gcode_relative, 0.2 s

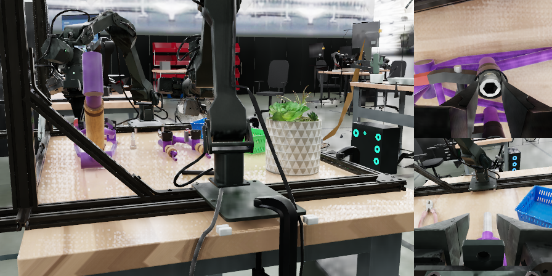R 41 55 176, -8 97 -23, 99 5 -13, 32. L -261 62 110, 0 -31 -95, 16 94 -31, 20. Camera -283 -1223 269, 30 94 -17, 95 -30 0

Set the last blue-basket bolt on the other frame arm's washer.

T1 G91 G1 X0.0 Y0.2 Z0.3 A0.1 B-0.1 C0.1 S32.2
T2 G91 G1 X0.1 Y0.2 Z-0.9 A1.8 B-7.1 C-21.8 S15.6
